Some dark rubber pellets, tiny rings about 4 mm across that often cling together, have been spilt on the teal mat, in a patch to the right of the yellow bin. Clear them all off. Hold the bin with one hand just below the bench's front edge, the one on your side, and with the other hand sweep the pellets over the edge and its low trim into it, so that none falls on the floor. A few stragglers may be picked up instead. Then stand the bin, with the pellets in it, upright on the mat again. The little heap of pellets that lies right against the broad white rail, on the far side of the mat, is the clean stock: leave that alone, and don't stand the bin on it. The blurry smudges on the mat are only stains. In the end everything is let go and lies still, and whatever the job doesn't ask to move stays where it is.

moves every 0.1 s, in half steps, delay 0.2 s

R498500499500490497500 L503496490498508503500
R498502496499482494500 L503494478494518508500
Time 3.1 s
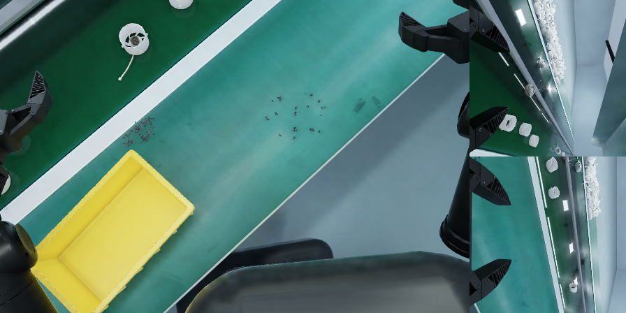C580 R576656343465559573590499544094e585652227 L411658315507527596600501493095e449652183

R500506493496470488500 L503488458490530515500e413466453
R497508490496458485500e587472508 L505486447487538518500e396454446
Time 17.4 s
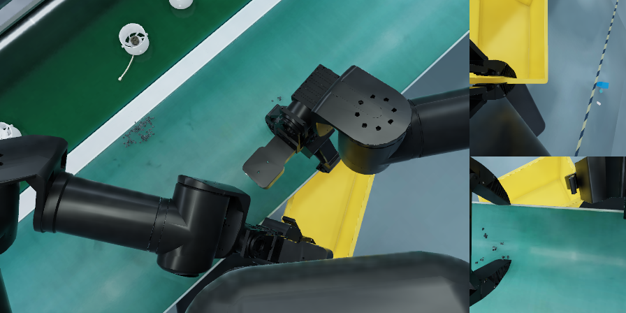C580 R532693284509599492426512566095e606609279 L538707236560579485469506405004e426622254

R542502458
R540502460
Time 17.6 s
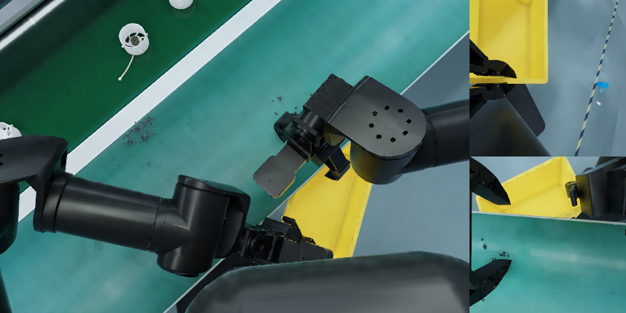C580 R536693281509599492426513566095e609608277 L538707236560579485469506405004e426622254

R540502460
R539502462
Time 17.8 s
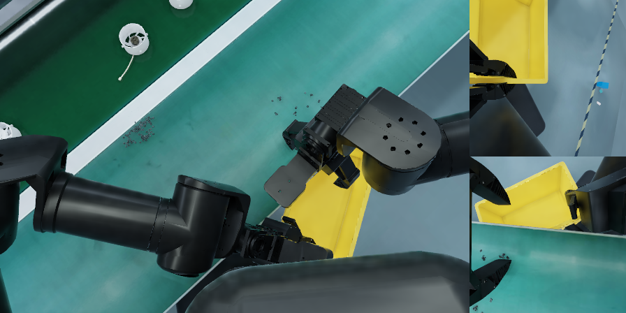C580 R540693278509599492426513566095e613608275 L538707236560579485469506405004e426622254

R537502462
R530502468495502497500
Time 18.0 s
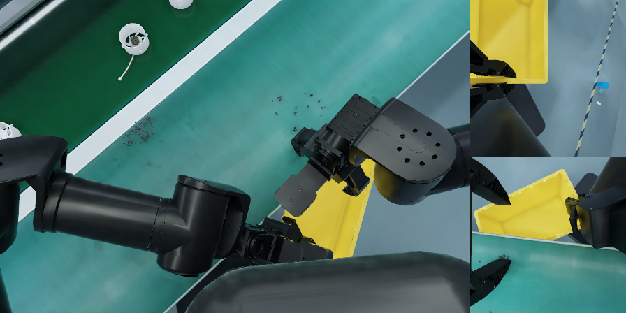C580 R544693274509599492426513566095e616607273 L538707236560579485469506405004e426622254

R527500472492502494500
R525498476493500493500
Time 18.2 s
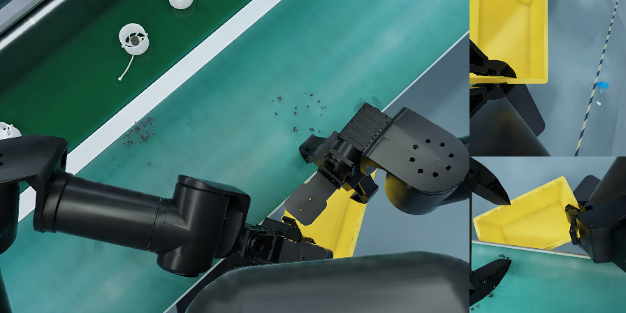C580 R547693271510599491426513566095e619606271 L538707236560579485469506405004e426622254

R525496476493500493500
R523498477493500493500
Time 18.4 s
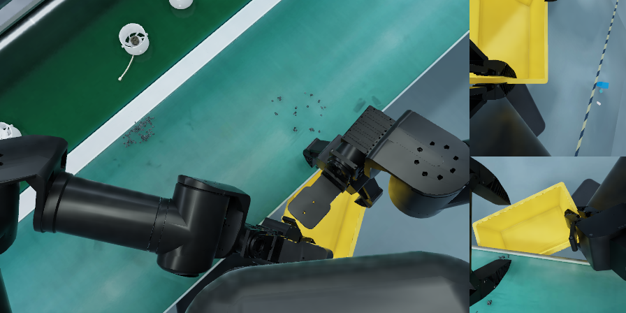C580 R549693269511599489426515566095e620606270 L538707236560579485469506405004e426622254

R523498477493500493500
R504478498
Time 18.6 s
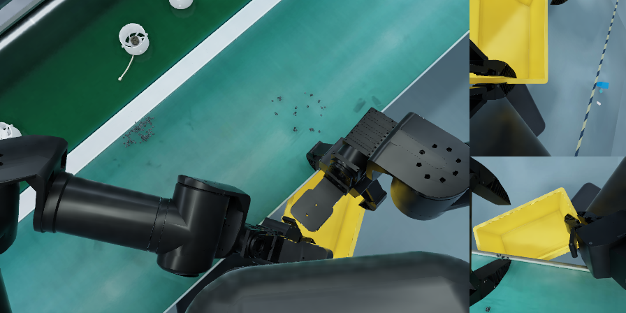C580 R551692268513598488427518565095e620606270 L538707236560579485469506405004e426622254

R483456520500502500500
R445468564504506505500 L505500503
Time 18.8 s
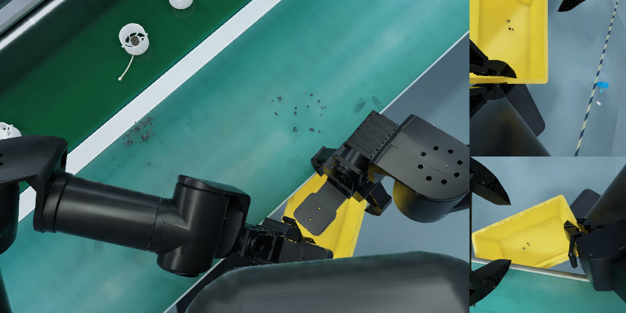C580 R553692266516598485427522565095e620605270 L538707236560579485469506405004e426622254

R420490593505508506500e439498552 L510500507
R410500613508510506500e425502555 L516500512
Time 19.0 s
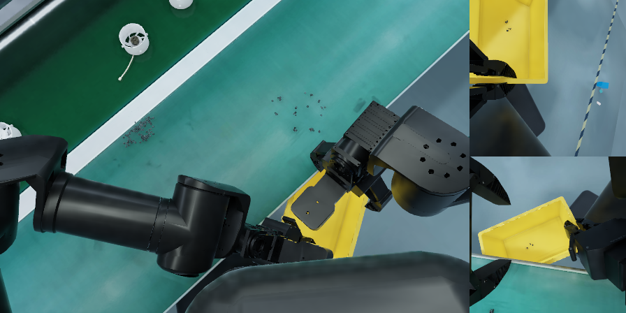C580 R550688269516597484428522566095e618604272 L538707236560579485469506405004e426622254

R411498616508508506500 L516500512
R414500608508508506500 L511500508
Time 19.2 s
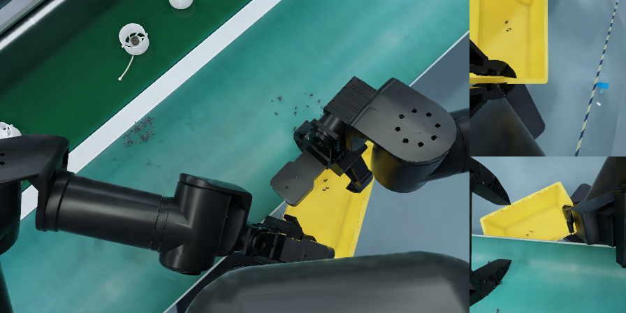C580 R542688278513598485429520568095e612605277 L539707237560579485469506405004e426622254

R416500605508510506500 L503500502
R443516570505506503500
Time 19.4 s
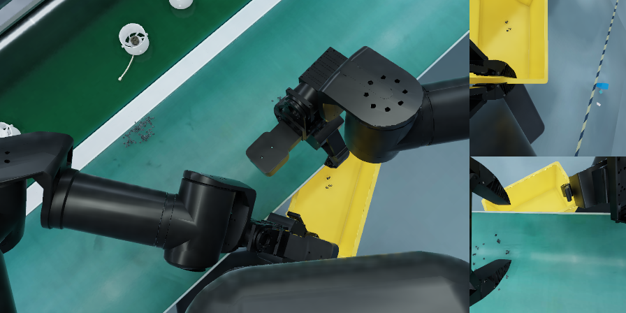C580 R533688289511599487431517570095e604605282 L540707239560579486469506405004e428622255

R469532544
R494532508
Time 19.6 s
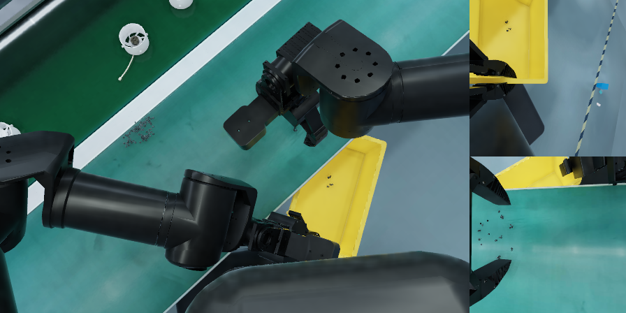C580 R525688298509599489432514572095e598606284 L540707239560579486469506405004e428622255

R507522493
R519510479
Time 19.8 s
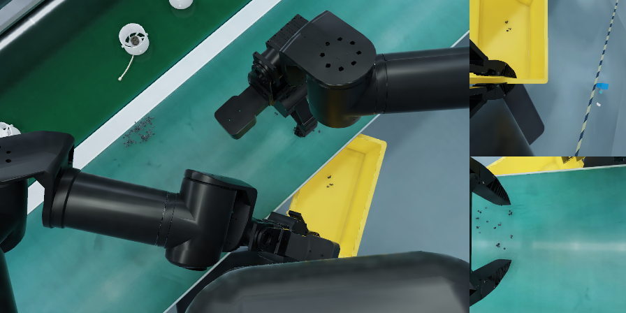C580 R522691301509599490433513573095e595608285 L540707239560579486469506405004e428622255

R528504471
R535504461
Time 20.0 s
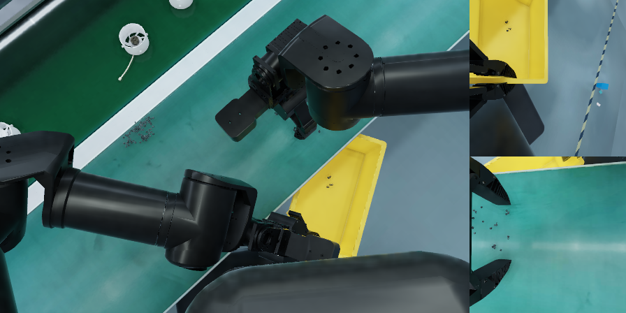C580 R523693300509599490433513573095e595608284 L540707239560579485469506405004e428622255

R536504459
R537502458
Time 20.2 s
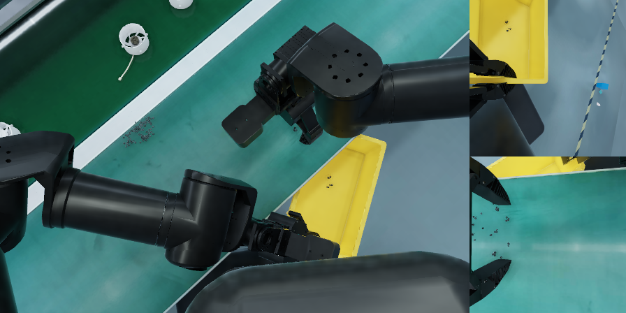C580 R526693298509599490433513573095e598608283 L540707239560579485469506405004e428622255

R536502457
R536504457
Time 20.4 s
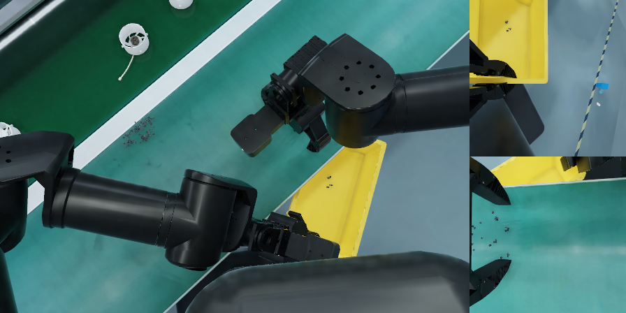C580 R529693294509599490433513573095e601608282 L540707239560579485469506405004e428622255

R536504459
R537502458
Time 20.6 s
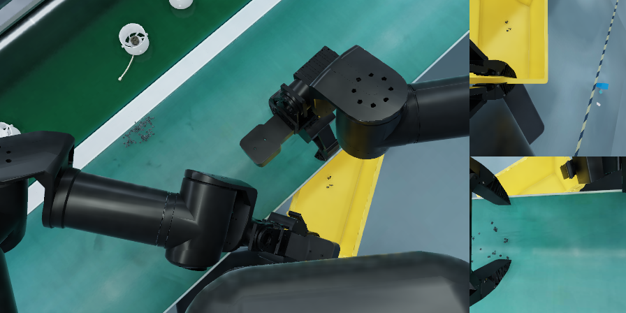C580 R533693290509599490433513573095e605608280 L540707239560579485469506405004e428622255

R536502457
R536504457
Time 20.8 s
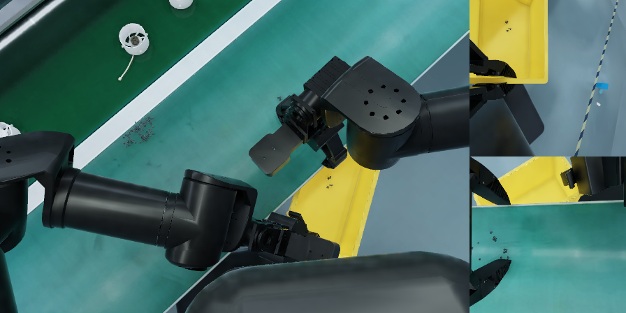C580 R536693287508599491433513573095e608608278 L540707239560579485469506405004e428622255

R536504457
R538502456
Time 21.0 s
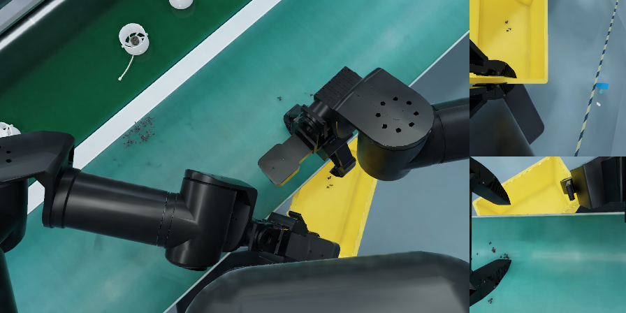C580 R539693283509599491433513573095e611607276 L540707239560579485469506405004e428622255

R537502455
R534502458
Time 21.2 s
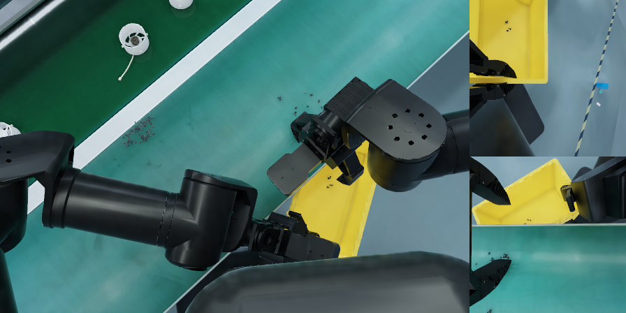C580 R543693280508599491433512573095e614607274 L540707239560579485469506405004e428622255

R533502460
R530502465495502497500
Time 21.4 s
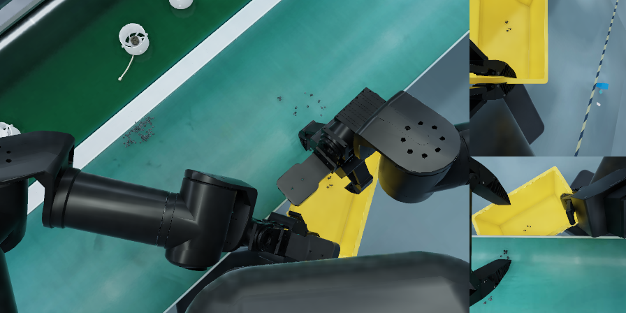C580 R546693276509599491433513573095e617606272 L540707239560579485469506405004e428622255

R525500468493502495500
R521498473492500494500
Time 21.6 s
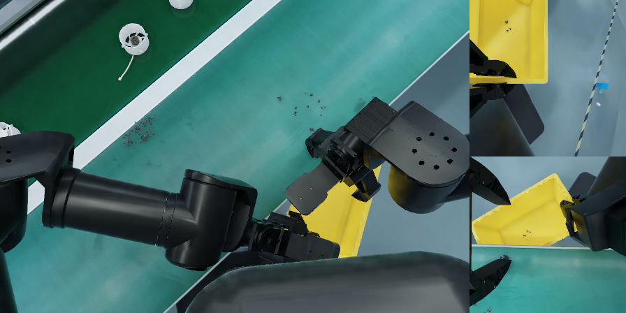C580 R549693273509599490433513573095e620605270 L540707239560579485469506405004e428622255

R522498476492500494500
R521498478492500494500
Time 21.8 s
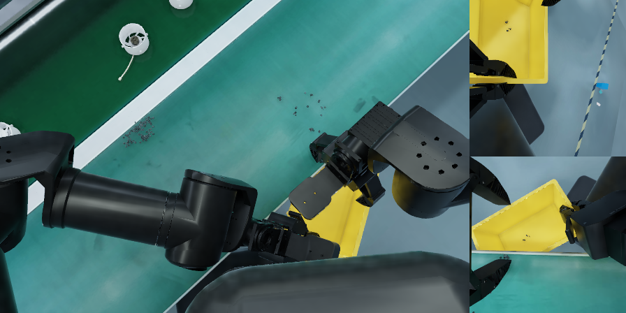C580 R550693271510599489433515573095e621605270 L540707239560579485469506405004e428622255

R522496476492500494500
R507478493493500495500
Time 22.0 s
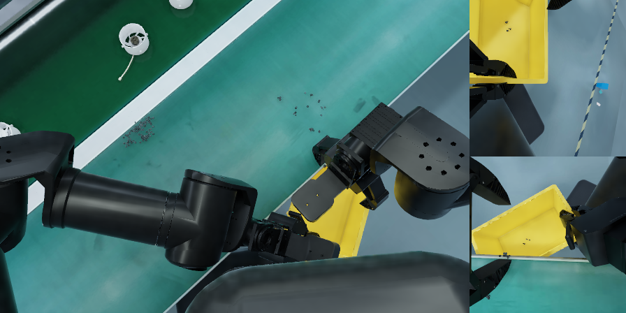C580 R552692269511598487433518572095e621605269 L540707239560579485469506405004e428622255

R486456520
R453468567505500503500 L510500507
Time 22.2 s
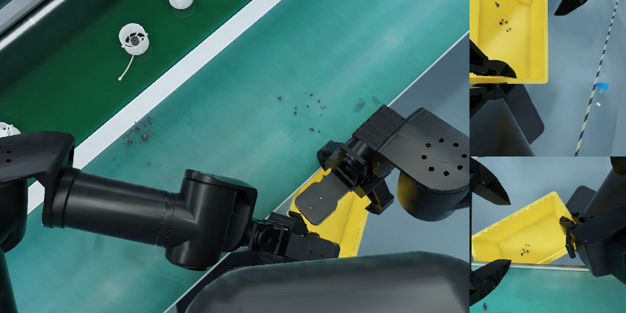C580 R554692267514598483434522572095e622604269 L540707239560579485469506405004e428622255

R431490598508500506500 L517500514
R421500618508502506500 L524498522
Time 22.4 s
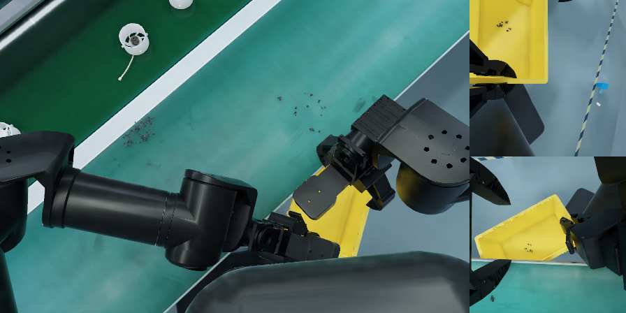C580 R552688270514597483434522572095e620603271 L540707239560579485469506405004e428622255

R421500618508502506500 L525498523
R425500616508502506500 L517498514
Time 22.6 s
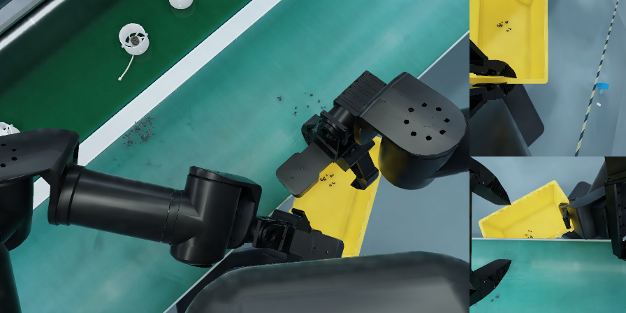C580 R544688280512598485433520572095e614604276 L542707240560579485469506405004e430622256

R430500610507500505500 L508498506
R453516577
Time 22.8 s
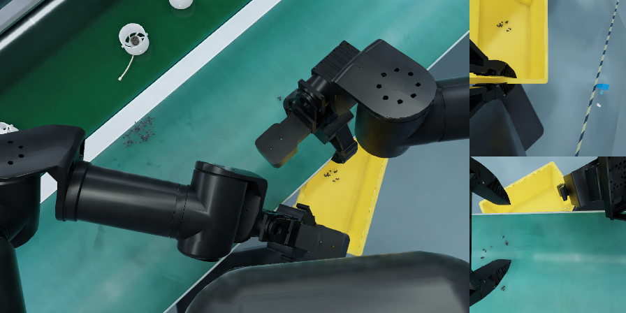C580 R536688291511599487433517572095e608604280 L544707242560579485469506405004e432623257

R473532545
R490526515 L503496500
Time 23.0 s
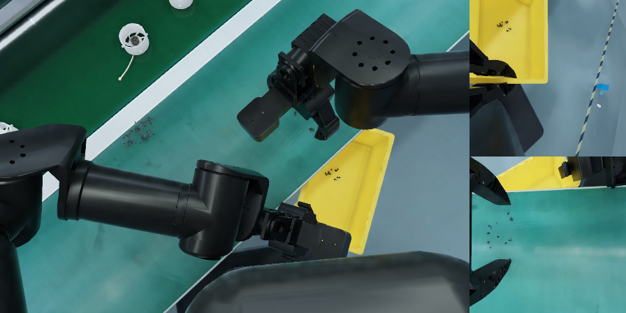C580 R530688301509599489433514572095e602605283 L544707243560579485469506405004e432623257

R498510503 L503496500
hold
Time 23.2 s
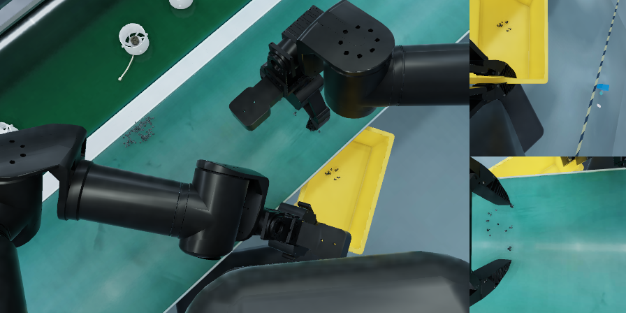C580 R528691305509599489433514573095e599606284 L545707243560579485469506405004e432623257

hold
hold
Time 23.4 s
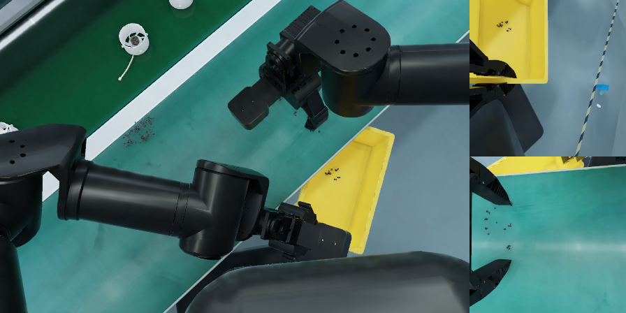C580 R528692305509599489433514573095e598606284 L545707243560579485469506405004e432623257

R502506497
R505512493
R518510481
R528504471
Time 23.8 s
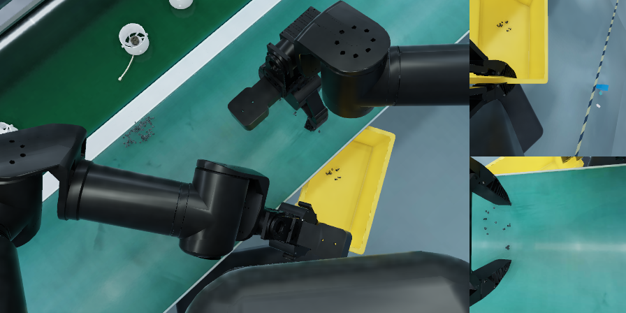C580 R528693304509599489433514573095e598607284 L545707243560579485469506405004e432623257

R535504461
R536504459
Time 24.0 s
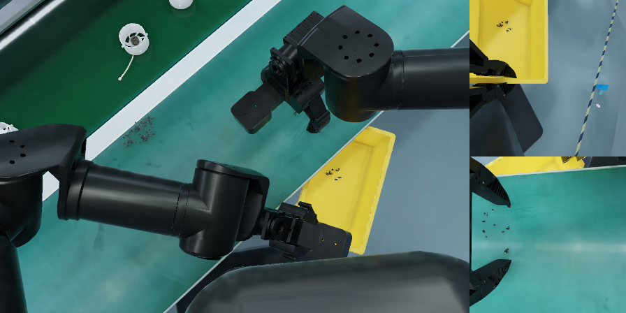C580 R529693303509599490433513573095e600607283 L545707243560579485469506405004e432623257

R536504459
R536504457
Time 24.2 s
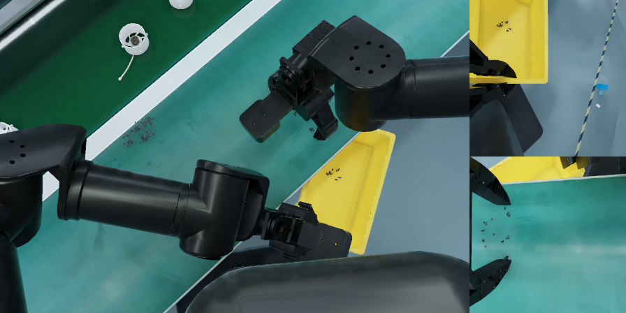C580 R532693300508599490433513573095e604607281 L545707243560579485469506405004e432623257

R536504457
R536502457
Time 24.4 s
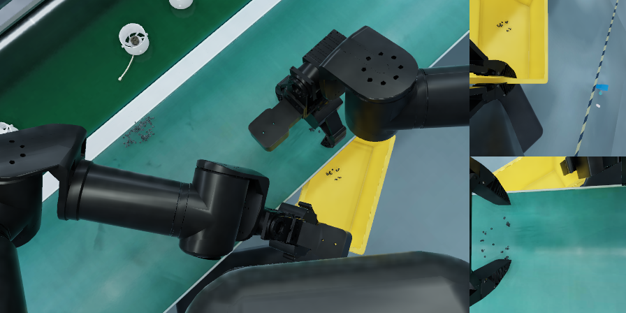C580 R536693296508599490433513573095e607606280 L545707243560579485469506405004e432623257

R537502458
R536504457 Le497508490
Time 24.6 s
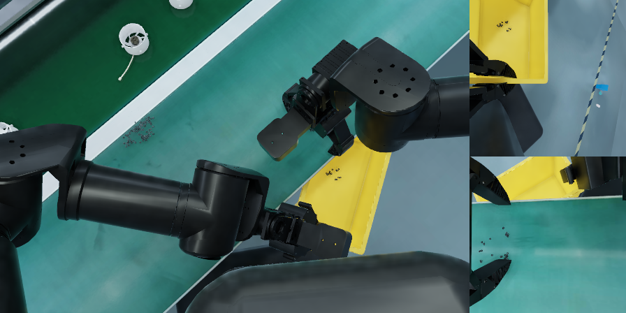C580 R539693293508599490433513573095e610606278 L545707243560579485469506405004e432623257

R534504458 Le497510490
R536502457
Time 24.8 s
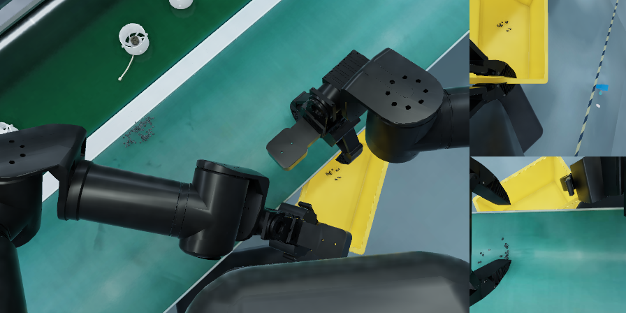C580 R542693289509599490433513573095e614605276 L545707243560579485469506405004e432623256

R538502456
R536504457
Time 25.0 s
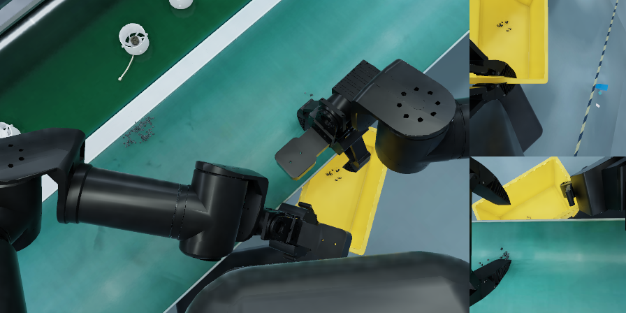C580 R545693285508599490433513573095e617605273 L545707243560578485469505405004e432624256

R533504460e533500467
R533502460e531500466
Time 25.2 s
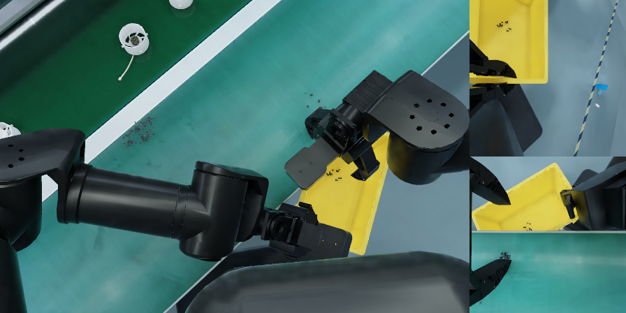C580 R549693282509599490433513573095e620604271 L545707243560578485469506405004e432624256

R529502462495502497500
R526500467493502495500
